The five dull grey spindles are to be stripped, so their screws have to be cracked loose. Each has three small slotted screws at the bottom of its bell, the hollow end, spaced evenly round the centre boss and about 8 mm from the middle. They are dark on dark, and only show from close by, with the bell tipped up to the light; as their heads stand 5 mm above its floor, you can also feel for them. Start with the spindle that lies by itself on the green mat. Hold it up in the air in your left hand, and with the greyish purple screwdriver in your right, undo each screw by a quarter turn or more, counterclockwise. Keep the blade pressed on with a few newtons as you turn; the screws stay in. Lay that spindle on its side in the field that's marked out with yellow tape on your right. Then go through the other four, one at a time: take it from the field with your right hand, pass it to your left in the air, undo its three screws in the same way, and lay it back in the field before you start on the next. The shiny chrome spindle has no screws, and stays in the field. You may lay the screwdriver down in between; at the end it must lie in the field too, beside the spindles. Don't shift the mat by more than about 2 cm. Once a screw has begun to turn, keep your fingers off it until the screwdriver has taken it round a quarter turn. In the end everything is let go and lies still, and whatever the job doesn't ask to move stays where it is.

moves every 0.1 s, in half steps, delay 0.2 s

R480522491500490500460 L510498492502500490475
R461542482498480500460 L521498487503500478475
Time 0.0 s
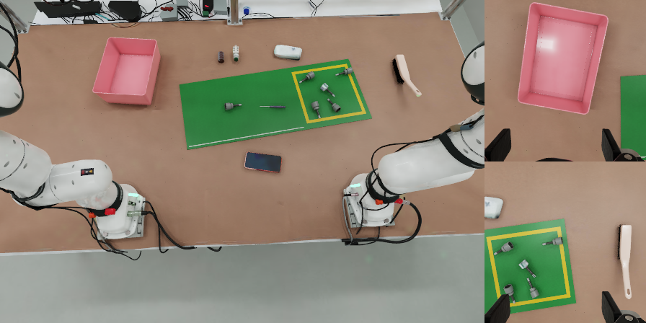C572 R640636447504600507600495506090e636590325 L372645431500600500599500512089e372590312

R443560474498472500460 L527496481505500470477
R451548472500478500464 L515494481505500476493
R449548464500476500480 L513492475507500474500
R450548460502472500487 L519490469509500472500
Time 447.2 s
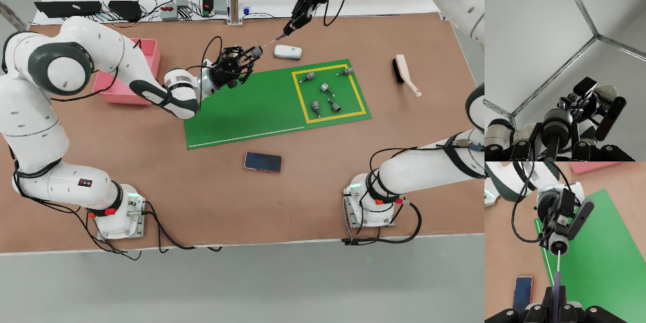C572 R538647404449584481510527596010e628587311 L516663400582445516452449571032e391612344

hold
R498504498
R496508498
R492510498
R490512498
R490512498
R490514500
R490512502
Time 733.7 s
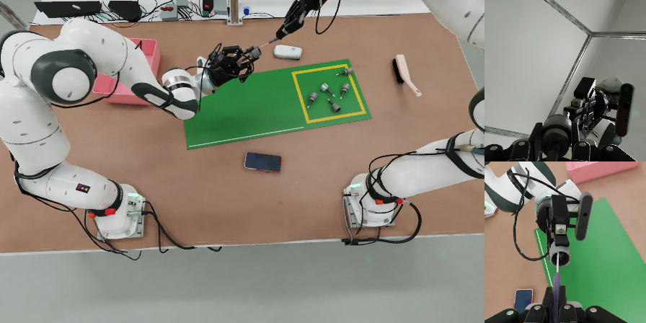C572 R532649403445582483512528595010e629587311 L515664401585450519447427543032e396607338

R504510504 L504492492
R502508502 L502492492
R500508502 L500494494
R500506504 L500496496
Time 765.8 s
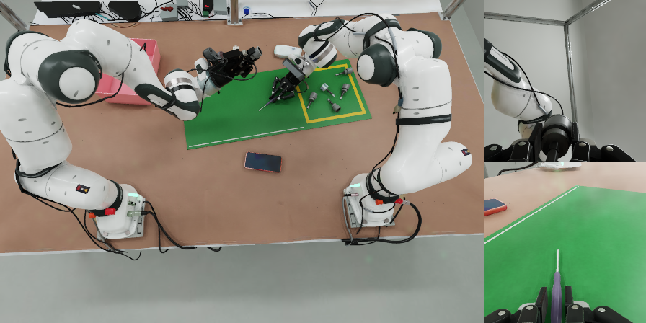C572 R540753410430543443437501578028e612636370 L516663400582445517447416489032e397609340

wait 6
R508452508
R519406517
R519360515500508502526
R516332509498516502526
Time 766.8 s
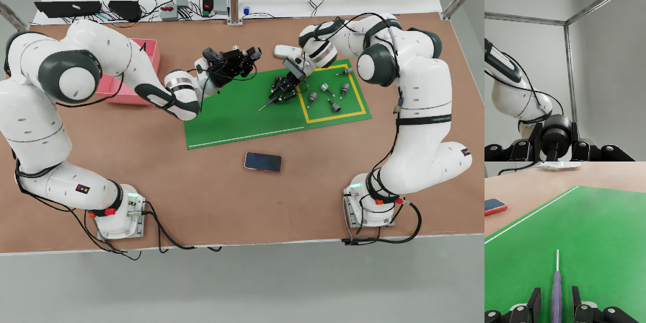C572 R540752410430543443437500578035e613634369 L516663400582445517447416489032e397609340

R504322490496526504524
R495322474494532504511
R490330462492534506500
R488338457494536504500
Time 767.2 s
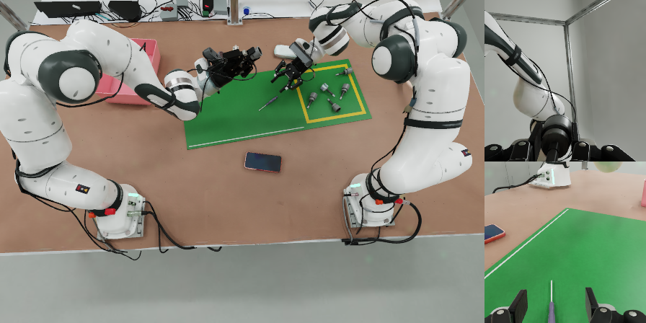C572 R541730414425541449443498582061e617621363 L516663400582445517447416489032e397609340

R488342461494536504500
R486344461494538504500
R484342463494538504500
R484342463494538504500
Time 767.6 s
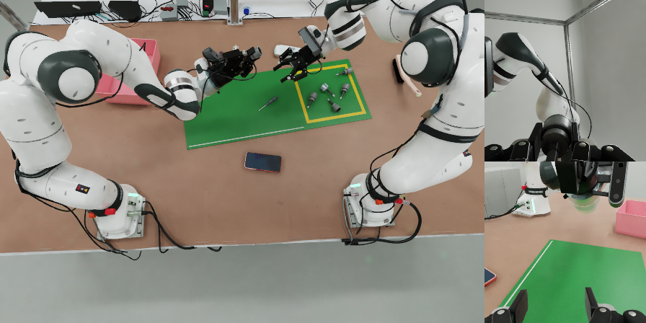C572 R539705410415536461457498590060e622604348 L516662400582445517447416489032e397609340

R474348463494538504500
R464352462494538504500
R447396464494528502500
R439436467496516500500
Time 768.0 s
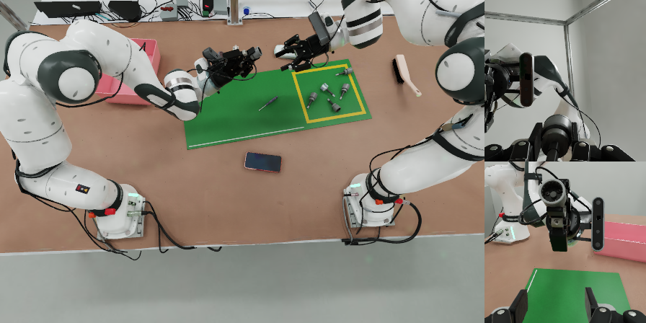C572 R536682407408531476474498597060e627592330 L516662400582445517447416489032e397609340

R439470475496508498500
R454492490496506498500
R460500500496504498500
R464500504
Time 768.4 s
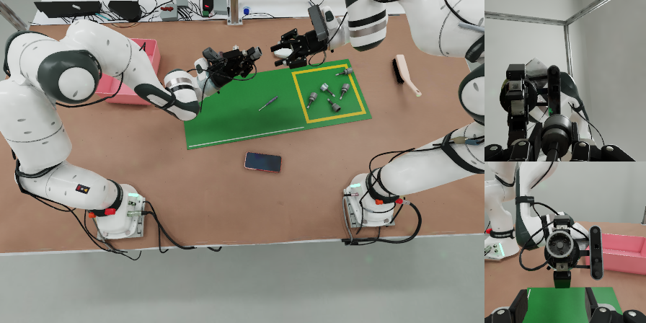C572 R528671401406530483482499598060e629588317 L516662400582445517447416489032e397609340

R464498506
R462498506
R462500508
R462498508
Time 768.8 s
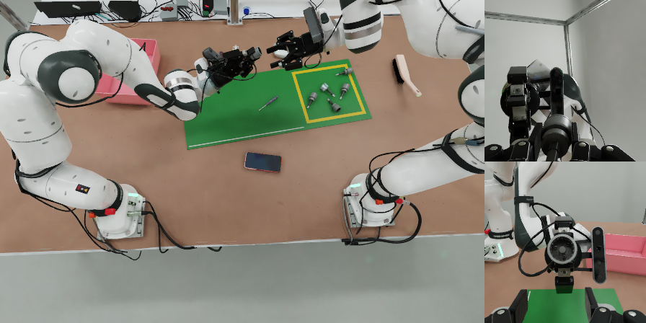C572 R525671400406530483482499598060e628588317 L516662400582445517447416489032e397609340

R462498510
R459498512
R465496515
R469494517
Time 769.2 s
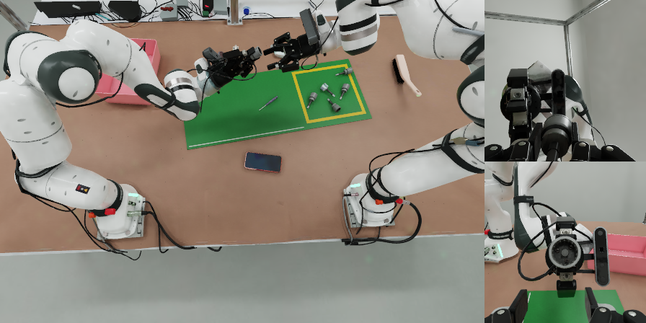C572 R523672399406530483482499598060e627588317 L516662400582445517447416489032e397609340

R475492519
R475492521
R477492519
R479494517
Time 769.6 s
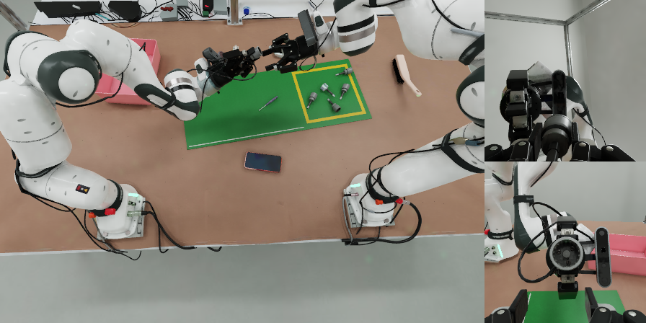C572 R521672398406530484482499598060e627588317 L516662400582445517447416489032e397609340

R484498511
R492500506
hold
hold
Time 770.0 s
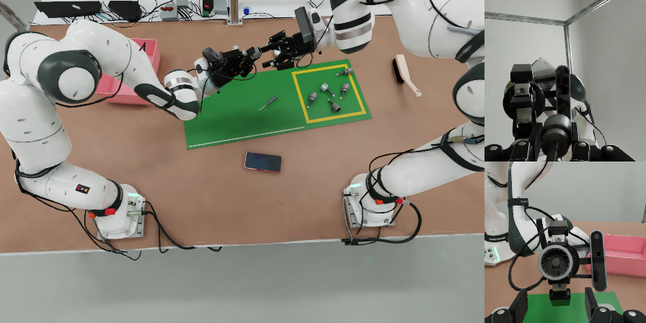C572 R518671400406530484483500599060e626589319 L515662400582445517447416489032e397609340

R504498498
R504498498
R504498498
R504498498
R504498498
R504498498
R504498498
R504498498
R504498498
R504498498
R504498498
R508490498503500484516
R512484499505500468516
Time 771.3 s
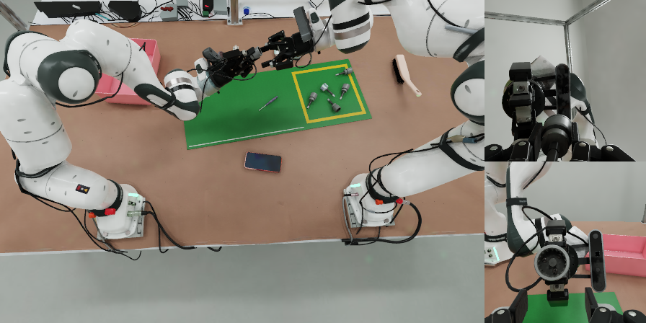C572 R518672401406530484483501599060e626589319 L516663400582446517447416489032e397609340

R514478497508500452515
R510470492510498446500
R508468492512498444500
R508472494512498444500
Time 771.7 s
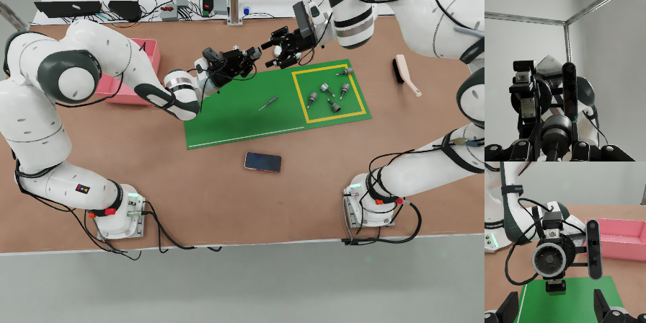C572 R521671402411544486485502599076e627588316 L516663400582446517447416489032e397609340

R510480498510498444500
R510486502510498444500
R508488506508498444500
R506488508508498444500
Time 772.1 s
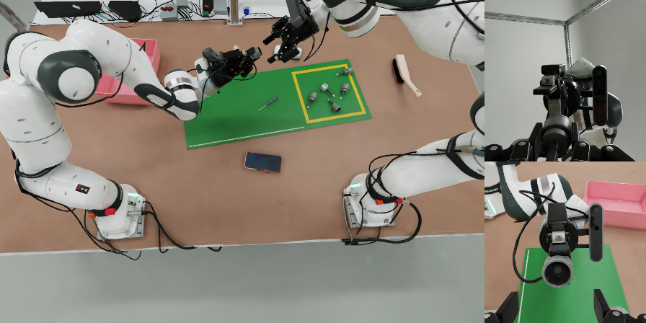C572 R523665400427568489485500599076e629587309 L516663400582446517447416489032e397609340

R504488506508496444500
R504488506506496444500
R502492510506496444500
R499496516504496442500
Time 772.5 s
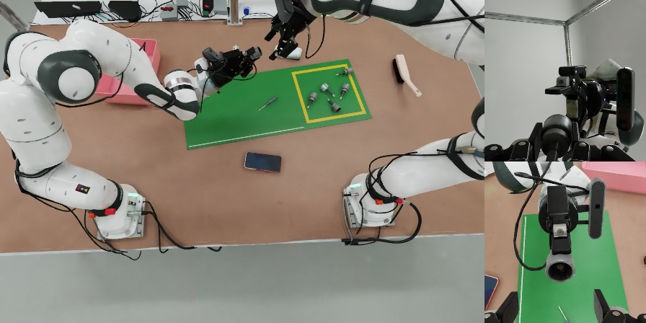C572 R525661400449586494486499599076e628587308 L516663400582446517447416489032e397609340

R497498520504498442500
R495500522504498442500
R487508523504498454500
R483514523501498466500
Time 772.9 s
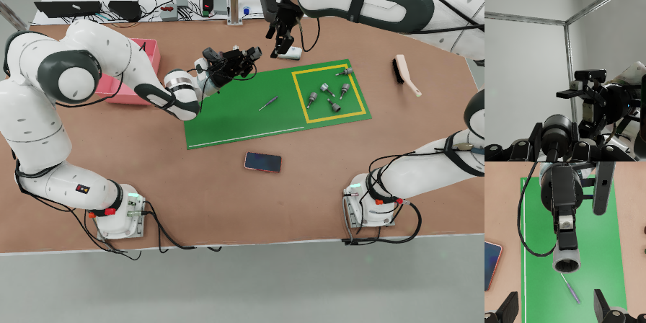C572 R526658398474597497485499599076e624588312 L516663400582446517447416489032e397609340

R483520523501498474500
R485524521501500478500
R483526517501500482500
R477526513501500486500
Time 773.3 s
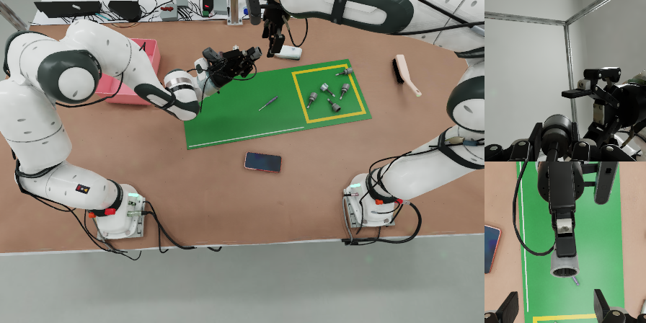C572 R523659399488599499484499599076e619590318 L516663400582446517447416489032e397609340

R478526511501498488500
R480526511500498490500
R483524513500498490500
R489520516500500492500
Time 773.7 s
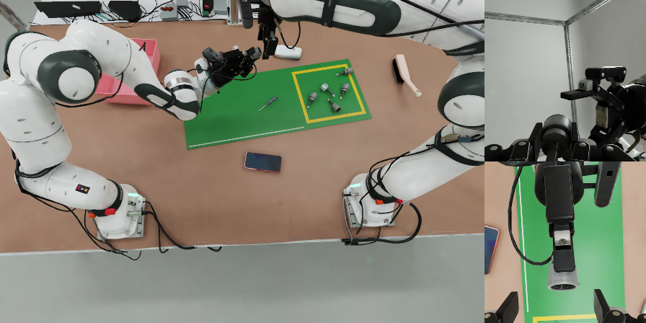C572 R520661399491600499484500599076e616591321 L516663400582446517447416489032e397609340

R489520516500500492500
R489520516502500492500
R485522513502498492500
R485522515502498492500
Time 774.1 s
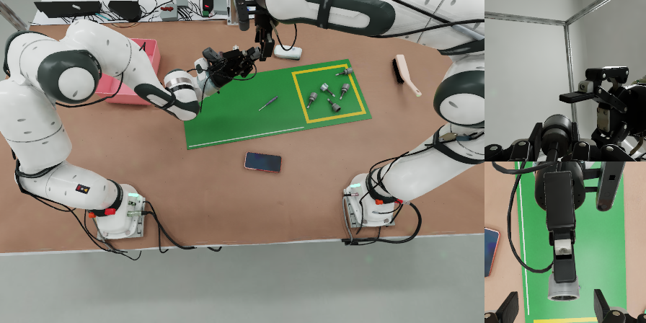C572 R518662398492600498485501599076e615592322 L516663400582446517447416489032e397609340

R487520517502498492500
R491516520502500492500
R495514520502500492500
R497514520502500492500
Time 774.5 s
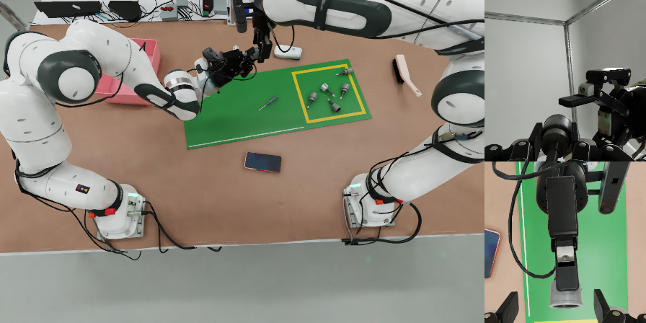C572 R516663398492600498484501599076e614593323 L516663400582446517447416489032e397609340

R499514518502498492500
R499514518502498492500
R497512514500498494500
R498508508
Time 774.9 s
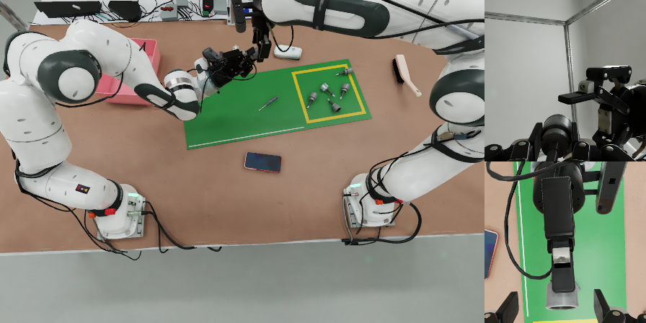C572 R516664399493600499484500599076e613593323 L516663400582446517447416489032e397609340

R500504504
hold
R504496496
R504496496
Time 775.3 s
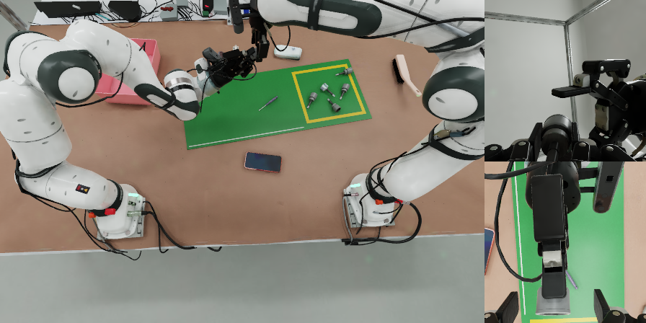C572 R516666401495600498484501599076e612594326 L516663400582446517447416489032e397609340

R504496496
R504498496
R504498496
R504498496
R504498496
R504498496
R504500496
R504500496
R504502498
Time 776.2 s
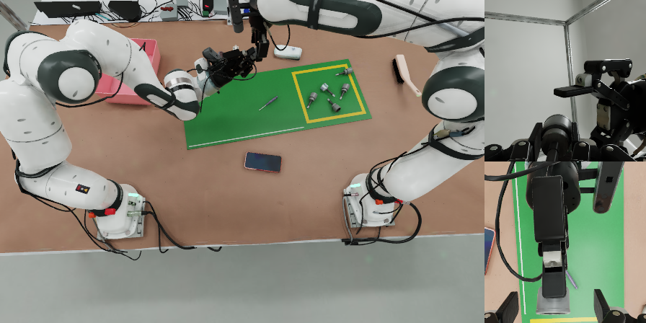C572 R515665400495600498484501599076e611595326 L516663400582446517447416489032e397609340

R504504498
R504504498
R502504498
hold
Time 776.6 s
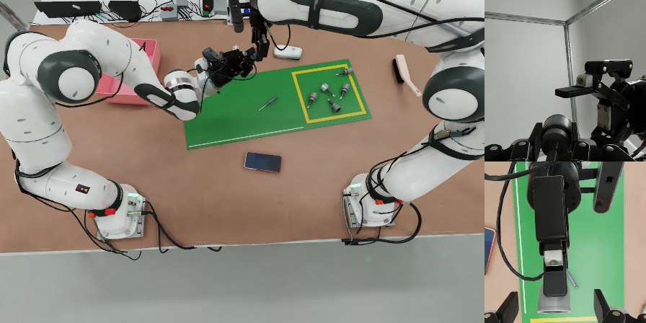C572 R516665400495600498484501599076e612594326 L516663400582446517447416489032e397609340

hold
R500500502502500500460
R498500502502502500460
R498500504502502500460
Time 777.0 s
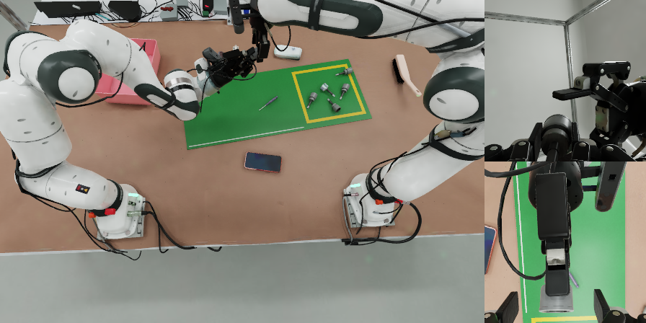C572 R516665400496600498484501599076e612594325 L516663400582446517447416489032e397609340

R498500504502500500460
R498500504502500500460
R498500502500500500465
R498500502500500500468
